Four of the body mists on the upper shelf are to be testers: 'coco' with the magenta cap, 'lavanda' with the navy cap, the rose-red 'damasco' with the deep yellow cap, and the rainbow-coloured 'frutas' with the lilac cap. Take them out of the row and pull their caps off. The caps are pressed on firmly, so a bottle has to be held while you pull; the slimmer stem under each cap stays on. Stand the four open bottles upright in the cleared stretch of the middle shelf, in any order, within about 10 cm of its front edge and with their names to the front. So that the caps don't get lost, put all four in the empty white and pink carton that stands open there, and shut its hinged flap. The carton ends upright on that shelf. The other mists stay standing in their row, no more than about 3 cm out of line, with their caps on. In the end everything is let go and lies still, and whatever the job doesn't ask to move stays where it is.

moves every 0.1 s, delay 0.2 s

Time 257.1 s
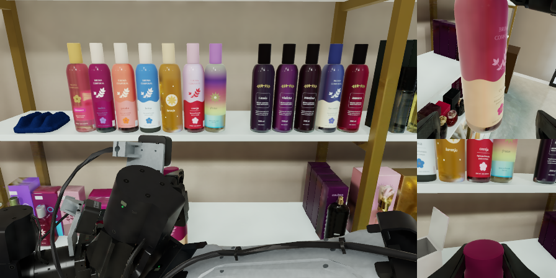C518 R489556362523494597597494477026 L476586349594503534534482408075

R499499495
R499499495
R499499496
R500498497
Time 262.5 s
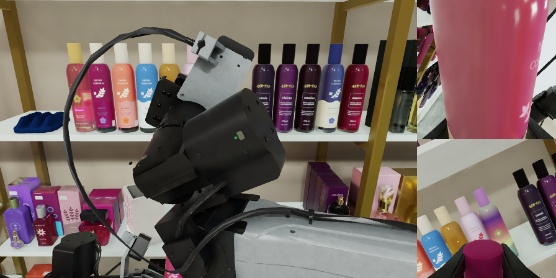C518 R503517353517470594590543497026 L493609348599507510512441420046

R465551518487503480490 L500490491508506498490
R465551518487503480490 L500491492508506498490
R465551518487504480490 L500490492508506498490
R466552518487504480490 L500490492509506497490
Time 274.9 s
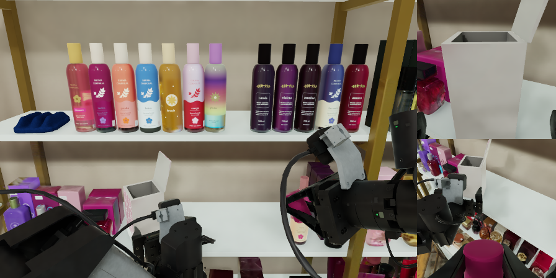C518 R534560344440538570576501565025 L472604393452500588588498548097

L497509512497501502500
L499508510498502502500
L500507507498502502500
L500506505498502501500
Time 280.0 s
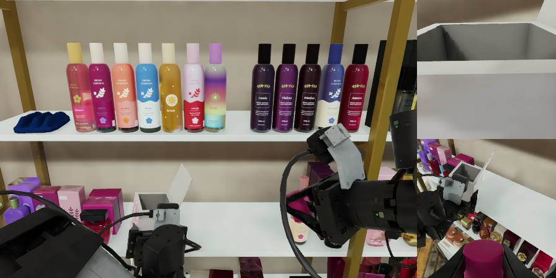C518 R534560344440538570576501565025 L469607394465500594592521534082

L521466475511522518490
L523467474512522517490
R495506500500498500490 L523466474512523517490
R491512500499496499490 L524466474512524516490
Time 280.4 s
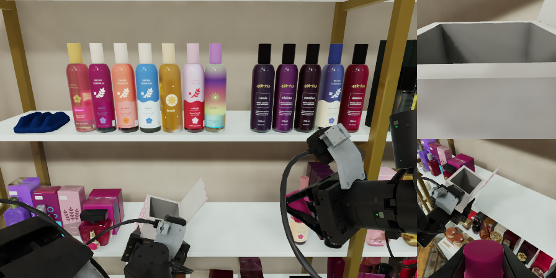C518 R534560344440538570576501565025 L473607388484496599590539517082

R485521501498494498490 L525466473512524516490
R480530502496493497490 L525465472513525515490
R476535502496492497490 L524458473515524513490
R475536503497492497490 L523449473518524511490
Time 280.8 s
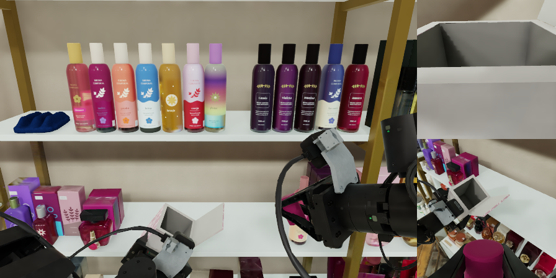C518 R531563344437539567573501568025 L479611381506499600581559496082

R475536505497492497490 L523444473519524510490
R476534507498493497490 L521445473519523509490
R483523507499495498490 L515448480519517505490
R485522508499497498490 L513451481518516504490
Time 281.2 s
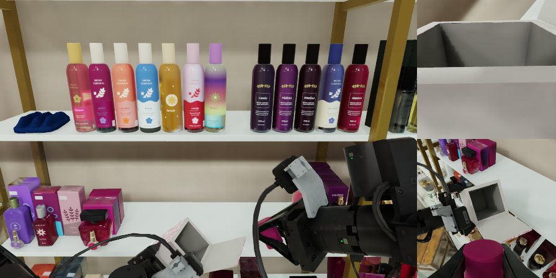C518 R523573344432543559566501575025 L486612374529505596565573476082

R487520508499498498490 L512453482517515504490
R486521506 L510451482517514503490
R488519507499498499490 L510447484519513502490
R490517507 L509447486519512500490
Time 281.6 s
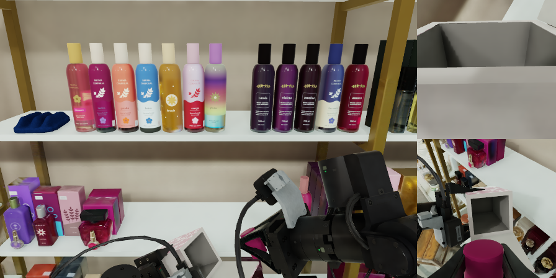C518 R518579346430546555562501578025 L490613369543511589550580466082

R492516506 L508449488518511499490
R492515505 L507449489518509498490
R494512503 L505448492519507495490
R494513503 L505446493519506495490
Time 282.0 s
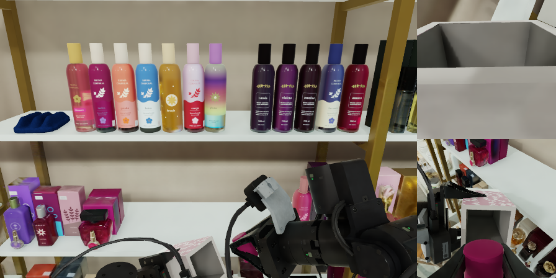C518 R515582348430546554561500579025 L492613365552516584538583460082

R494514503 L505444494519506494490
R493516504497500499490 L505443493519507494490
R494515503496500499490 L505441495520506493490
R496512502497500500490 L503441497520504491490
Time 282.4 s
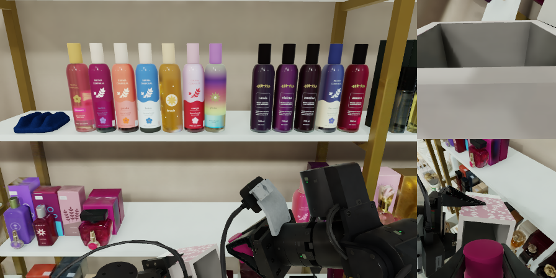C518 R514583349429545555561499579025 L494615363556520581531585457082

R498511500497500500490 L503441500520503490490
R498510499 L502440501520502489490
R498510499497500500490 L502439501520502489490
R498510499497500499490 L501439501520501489490
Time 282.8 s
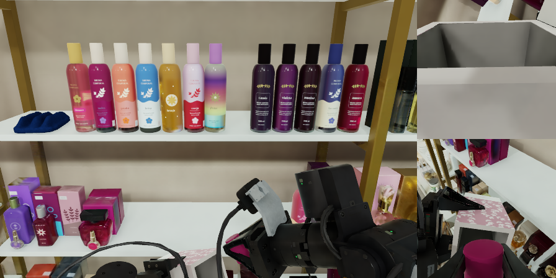C518 R513584350429545555561499579025 L494615362558522579528585456082

R499509499497500499490 L501441501519501489490
R499506499 L502449502517501490490
R500504499 L503459503514501491490
R500503499 L503467504512500493490
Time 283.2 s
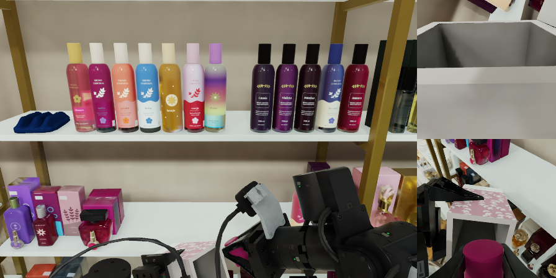C518 R512586350430546554561500579025 L494609361559515579530587461082

R500502499 L502473503510500494490
L501479503508500495490
L500486502505500496490
L500493501503500498490
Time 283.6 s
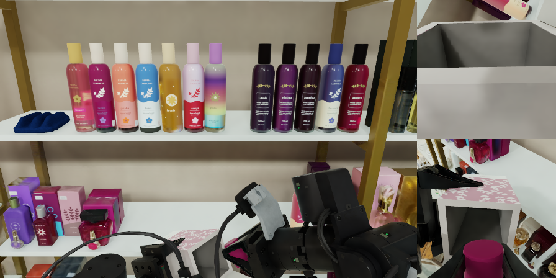C518 R512586350430547554561501579025 L495603362560506580533589468082

hold
L500503500
L500505500
L500506500
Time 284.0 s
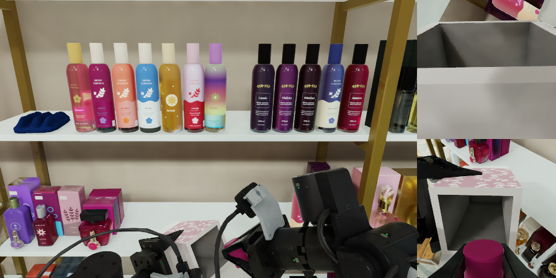C518 R512586350430547554561501579025 L495599362560500580536589472082

L500505500
L500504500
L500503500
L500503500
